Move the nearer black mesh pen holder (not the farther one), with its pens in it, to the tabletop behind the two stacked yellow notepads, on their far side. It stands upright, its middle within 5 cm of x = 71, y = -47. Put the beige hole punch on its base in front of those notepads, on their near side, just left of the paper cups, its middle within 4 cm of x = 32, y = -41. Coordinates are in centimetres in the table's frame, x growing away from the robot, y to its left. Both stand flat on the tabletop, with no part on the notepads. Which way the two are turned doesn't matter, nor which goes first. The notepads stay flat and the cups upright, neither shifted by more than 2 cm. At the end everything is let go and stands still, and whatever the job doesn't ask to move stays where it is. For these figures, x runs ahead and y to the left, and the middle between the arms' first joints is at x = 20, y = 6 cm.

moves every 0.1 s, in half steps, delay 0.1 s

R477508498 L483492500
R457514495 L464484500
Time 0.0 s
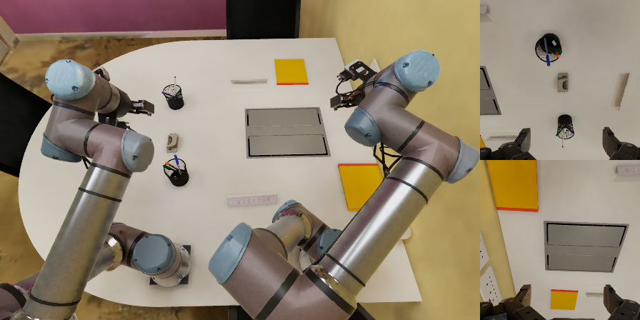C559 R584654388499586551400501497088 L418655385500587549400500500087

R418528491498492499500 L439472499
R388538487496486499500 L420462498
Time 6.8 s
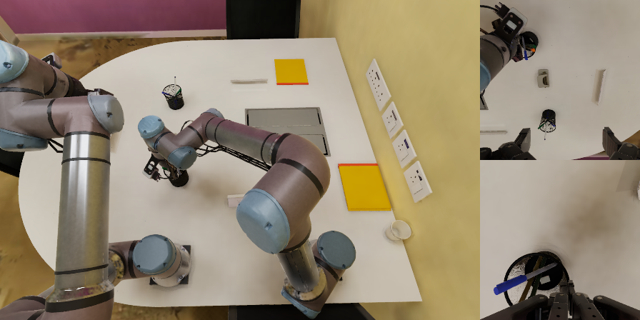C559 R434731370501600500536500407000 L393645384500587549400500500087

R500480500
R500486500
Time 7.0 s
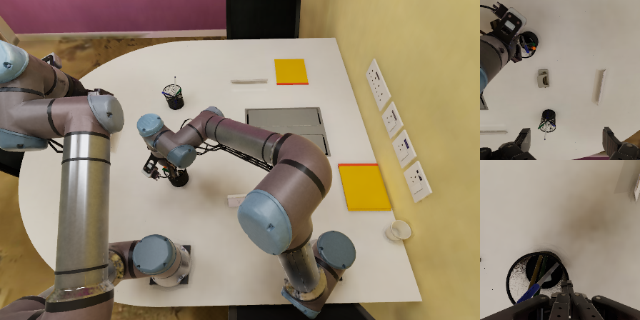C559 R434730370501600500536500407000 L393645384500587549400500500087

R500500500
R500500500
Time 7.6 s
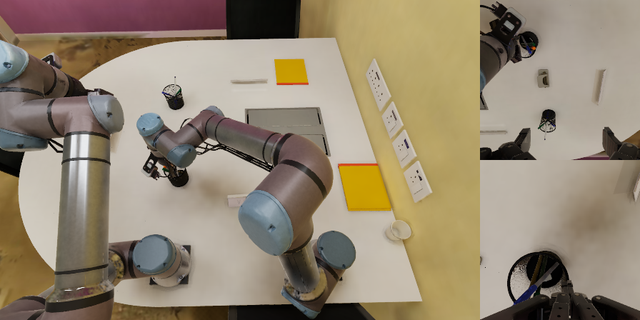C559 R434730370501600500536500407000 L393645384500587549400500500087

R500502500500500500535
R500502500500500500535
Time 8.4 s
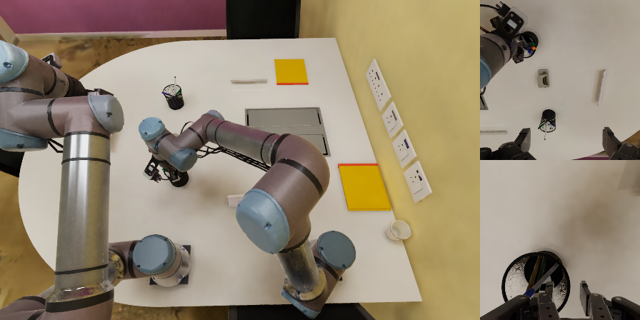C559 R434736369500600500536500407035 L393645384500587549400500500087

R499556497
R501546498
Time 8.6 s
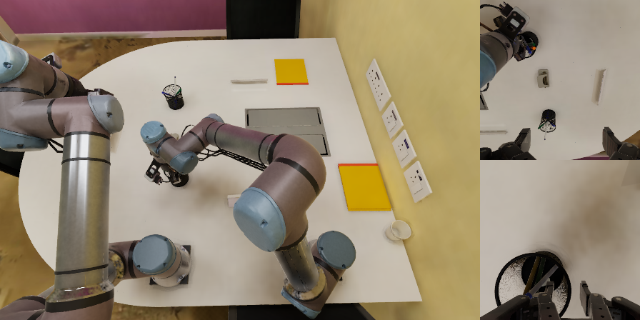C559 R433740369500600500536500407035 L393645384500587549400500500087

R501532498
R501522498
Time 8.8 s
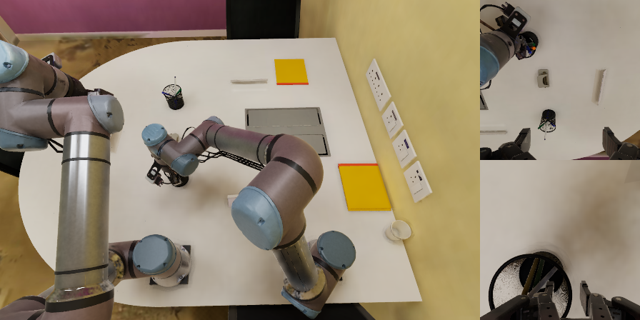C559 R433742369500600500536500407035 L393645384500587549400500500087

R501514498498500499465
R500508500498500499465
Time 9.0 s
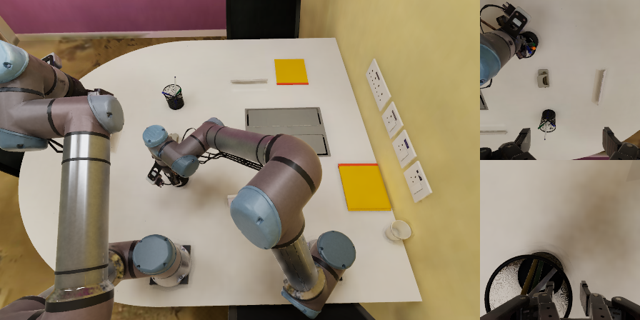C559 R434744369500600500536500407035 L393645384500587549400500500087

R500504500498500499465
hold
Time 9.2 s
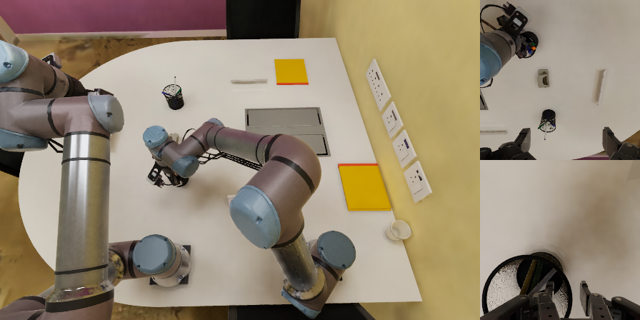C559 R434744369500600500536500407022 L393645384500587549400500500087

R499498502500500500479
R499498502500500500493
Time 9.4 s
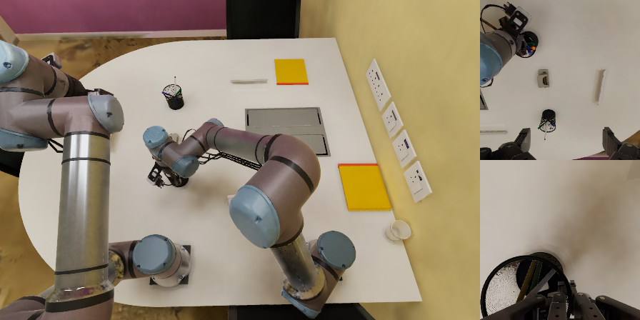C559 R433744369501600500536500407006 L393645384500587549400500500087

R500498500500500500494
R500500500500500500494
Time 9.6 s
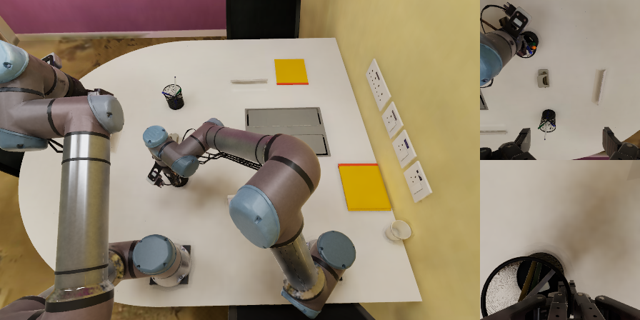C559 R433744369501600500536499407006 L393645384500587549400500500087

R500482500
R500466500
R500442500
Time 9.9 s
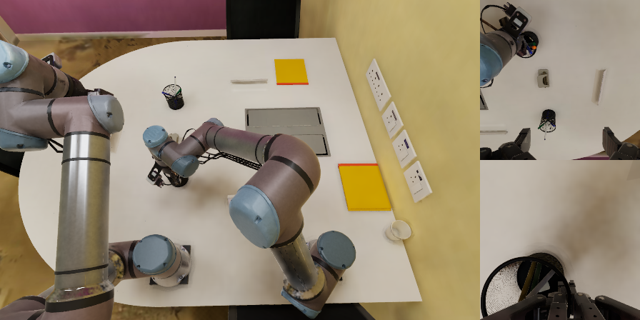C559 R433744369501600499536499407006 L393645384500587549400500500087

R499420502
R499410502
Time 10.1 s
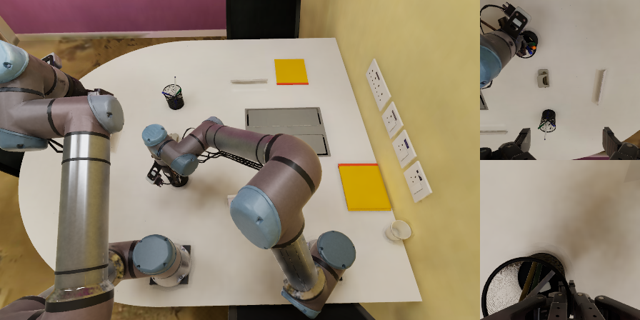C559 R434741369501600499536499407006 L393645384500587549400500500087

R499410502
R499430502
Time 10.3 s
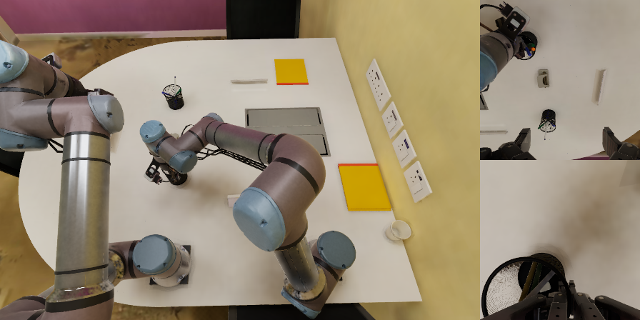C559 R434735369501600499536499407006 L393645384500587549400500500087

R499450502
R499470502
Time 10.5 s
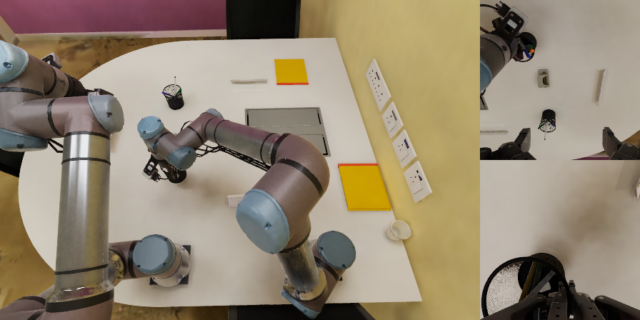C559 R434732369501600499536499407006 L393645384500587549400500500087

R499482502
R499490502
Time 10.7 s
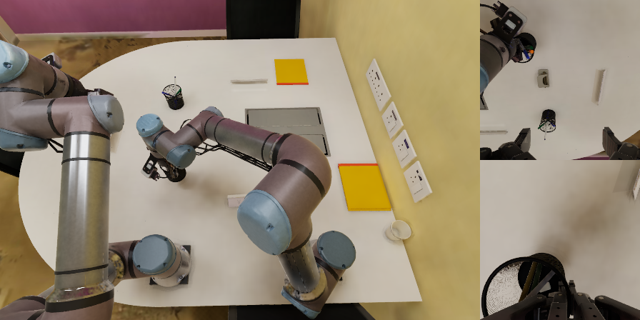C559 R433730369501600499536499407006 L393645384500587549400500500087

R500496500
hold
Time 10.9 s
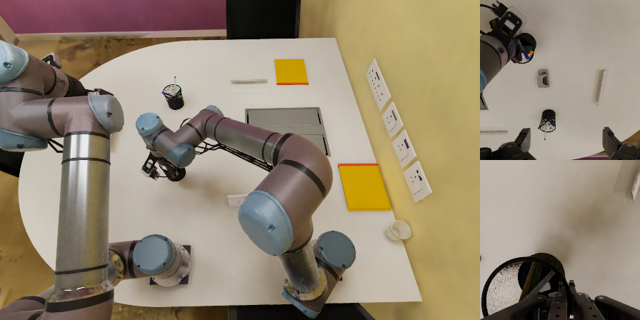C559 R433729369501600499536499407006 L393645384500587549400500500087

hold
R500506500
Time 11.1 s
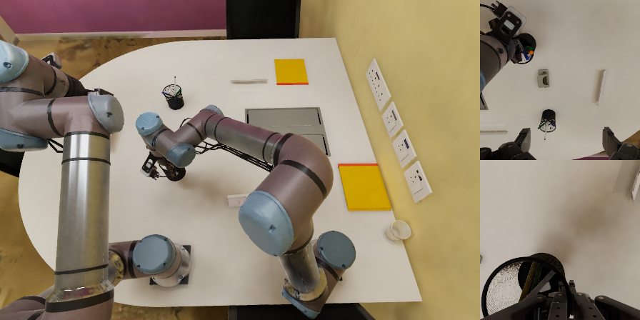C559 R433729369500600500536499407006 L393645384500587549400500500087

R500506500
R500506500
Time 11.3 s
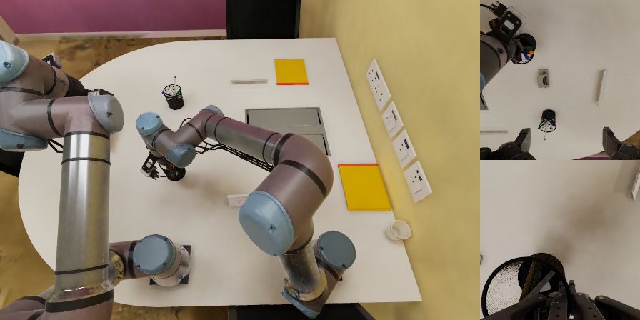C559 R433729369500600500536500407006 L393645384500587549400500500087

R500504500
hold
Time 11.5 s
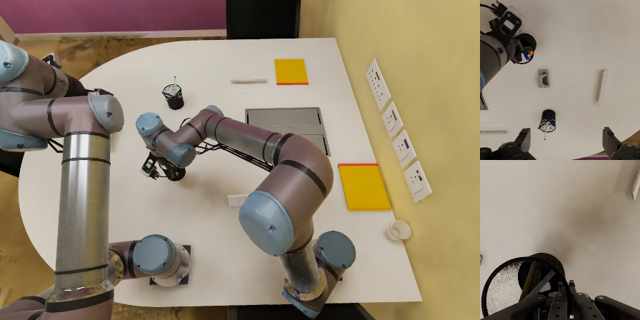C559 R433729369500600500536500407006 L393645384500587549400500500087

hold
hold
hold
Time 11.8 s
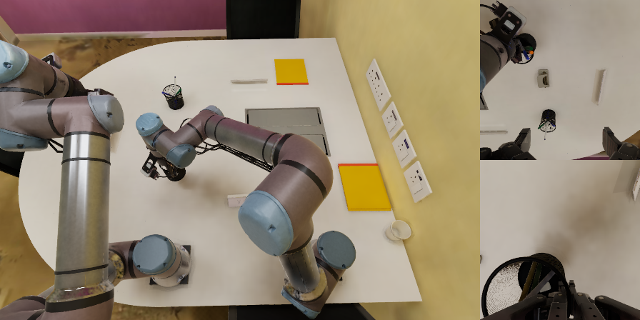C559 R433729369500600500536500407006 L393645384500587549400500500087

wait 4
R519496505
R541494511
R574490519500504500495
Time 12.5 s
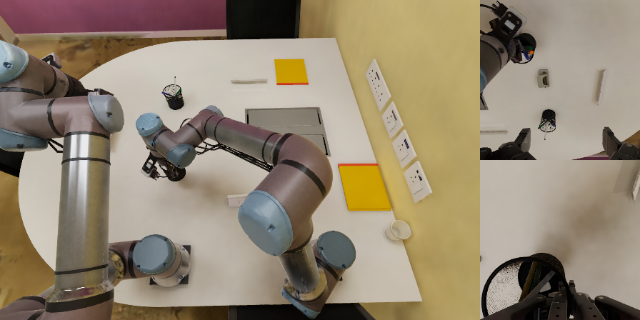C559 R434729369501600499536499407006 L393645384500587549400500500087

R599486526502506501495
R633486534500516500495
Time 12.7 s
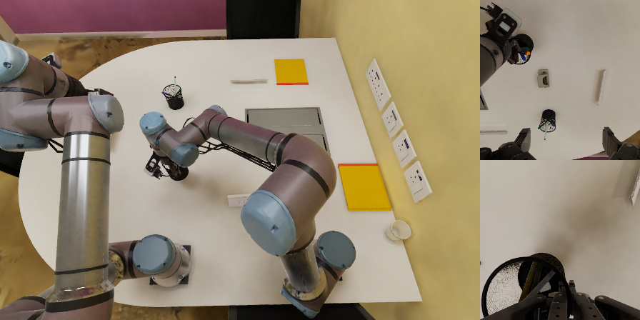C559 R439729371501600499535499406006 L393645384500587549400500500087

R656486540500522500495
R677488546500534500495
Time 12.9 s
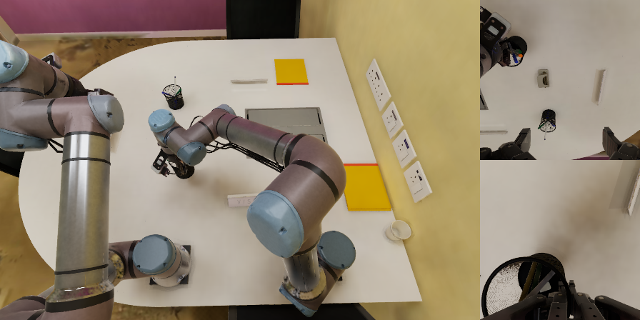C559 R447728373501600499532499405006 L393645384500587549400500500087

R693492549500544500495
R703494551502554501495
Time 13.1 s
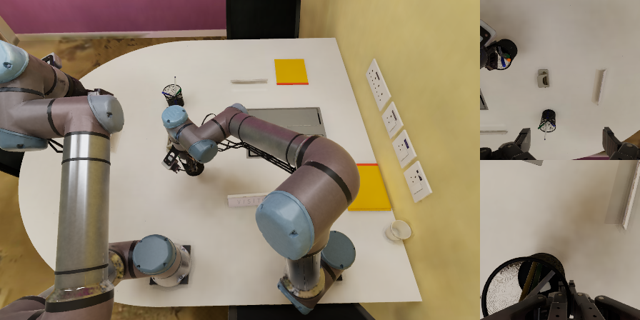C559 R458727376501600499525499403006 L393645384500587549400500500087

R709496551502562501495
R711498552502566501495
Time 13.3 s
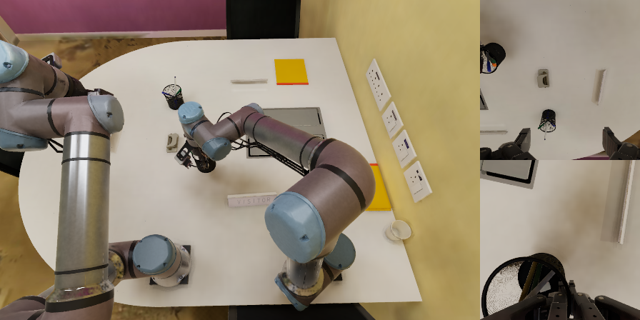C559 R470727379501600499514499401006 L393645384500587549400500500087

R712500550502568501495
R714500550500570500495
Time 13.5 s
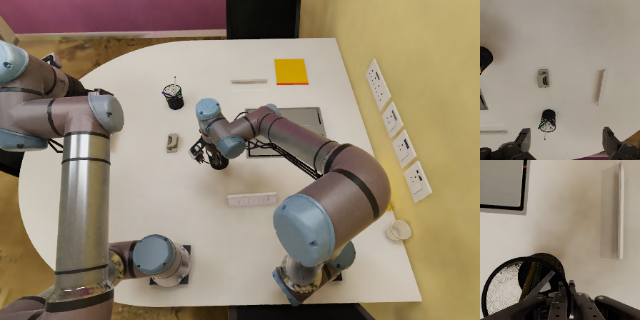C559 R483727382501600500500500400006 L393645384500587549400500500087

R714500550500570500495
R714500550500572500495
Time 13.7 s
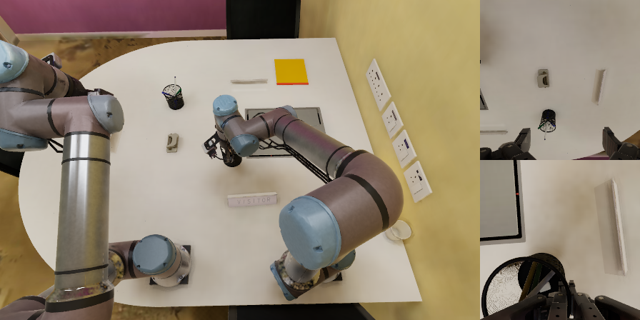C559 R496727386501600499485500401006 L393645384500587549400500500087

R714500550500572500495
R712500550500572500495
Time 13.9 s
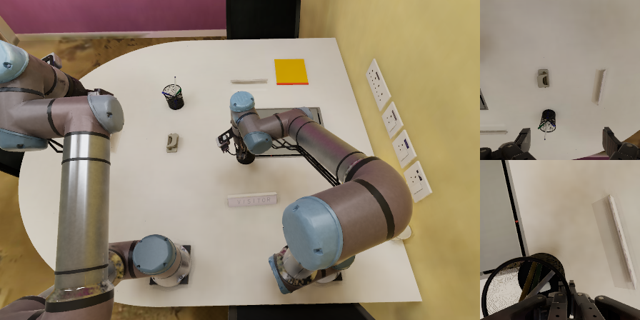C559 R509727389501600499471500404006 L393645384500587549400500500087

R712500550500570500495
R712500550500570500495
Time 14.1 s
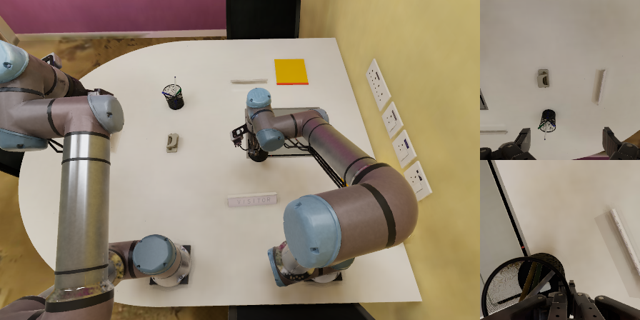C559 R521727392500600499457500410006 L393645384500587549400500500087

R712502550500570500495
R714502550500570500495
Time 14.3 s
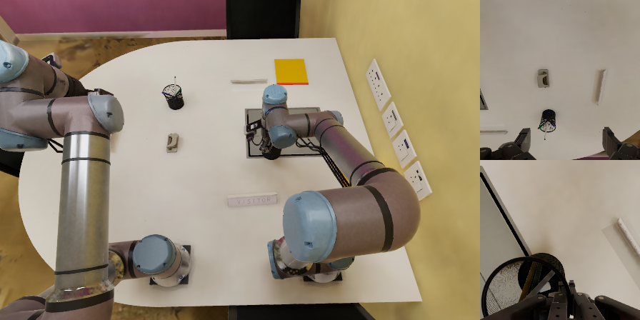C559 R534727396500600499444500417006 L393645384500587549400500500087

R714502550500572500495
R714500550502572501495
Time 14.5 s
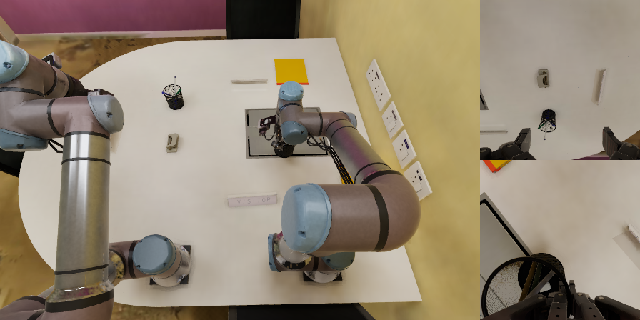C559 R547727399500600499433500426006 L393645384500587549400500500087

R714500550502572501495
R713500552502568501495
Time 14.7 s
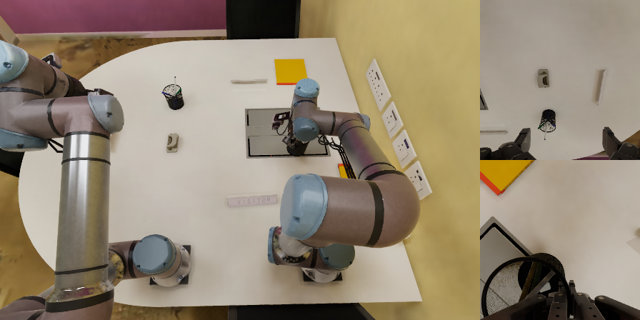C559 R559727402500600499422500437006 L393645384500587549400500500087

R713500552500566500495
R711502552500558500495
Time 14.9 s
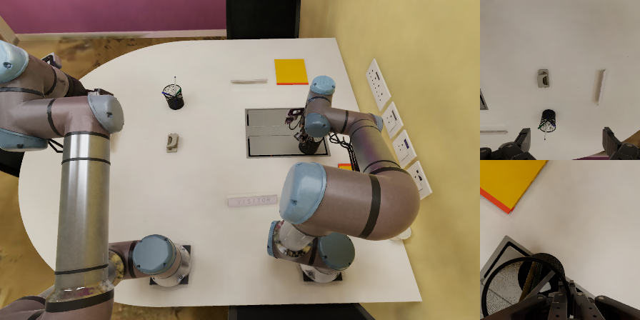C559 R572727405500600500414500449006 L393645384500587549400500500087

R709506551500552500495
R699514549500540500495
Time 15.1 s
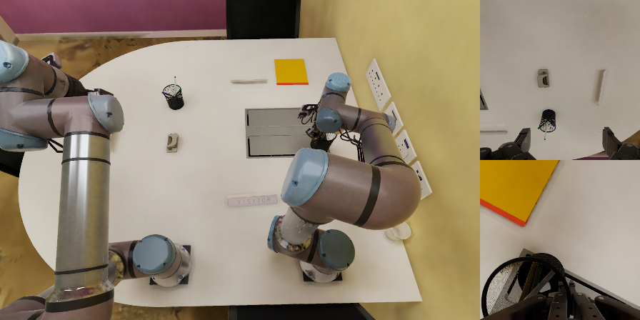C559 R585727408500600499408500460006 L393645384500587549400500500087

R690520546500530500495
R670532541500520500495
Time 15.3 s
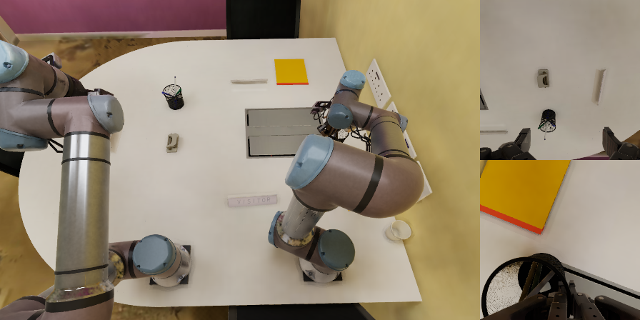C559 R597728411500600499405499467006 L393645384500587549400500500087

R653542537500512500495
R625556531500506500495
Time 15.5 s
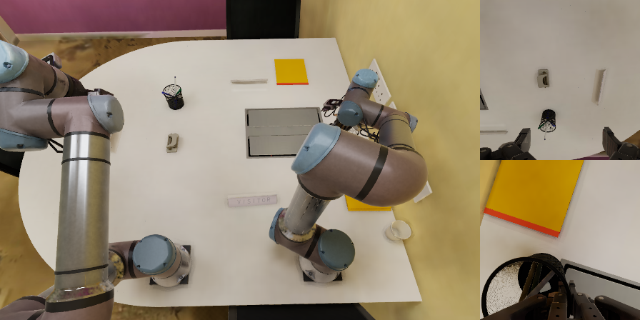C559 R607730414500600499404499471006 L393645384500587549400500500087

R604566525
R572570518
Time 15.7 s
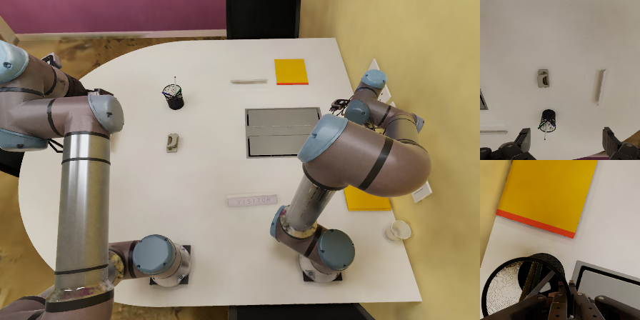C559 R614733416499600499404499472006 L393645384500587549400500500087

R551570512
R530562507
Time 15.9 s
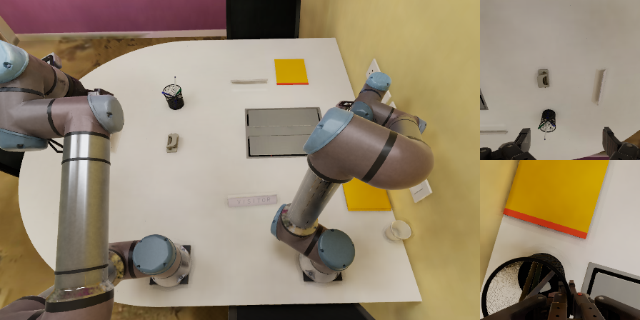C559 R618737417500600499404499472006 L393645384500587549400500500087

R516554502
R507538498
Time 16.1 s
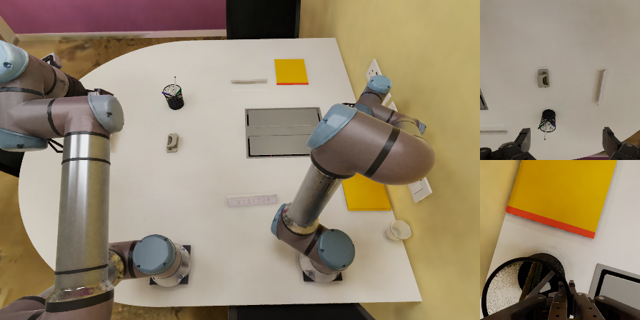C559 R620741417500600499404499472006 L393645384500587549400500500087

R503524499
R501514498
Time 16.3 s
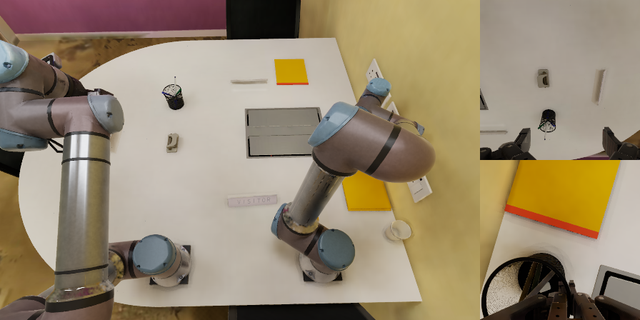C559 R620743417500600499404499472006 L393645384500587549400500500087

R500508500
R501506498500500500524
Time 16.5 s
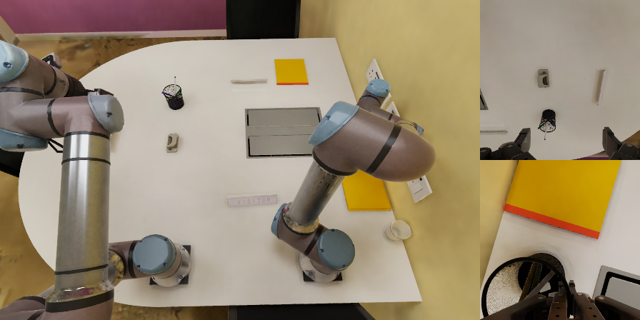C559 R620743417500600499404499472006 L393645384500587549400500500087

R501504498500500500524
R501502498500500500524
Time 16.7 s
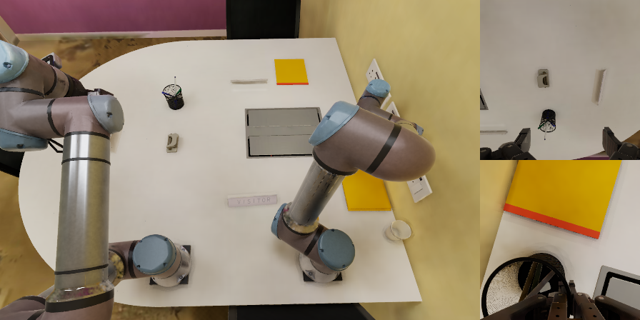C559 R620744417500600499404499472006 L393645384500587549400500500087

R501502498500500500524
R500500500500500500512
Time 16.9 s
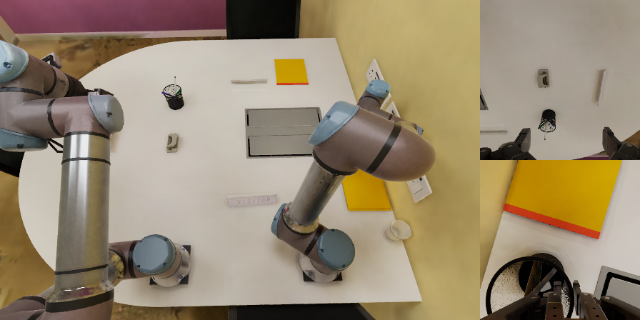C559 R620744417500600499404499472030 L393645384500587549400500500087

hold
hold
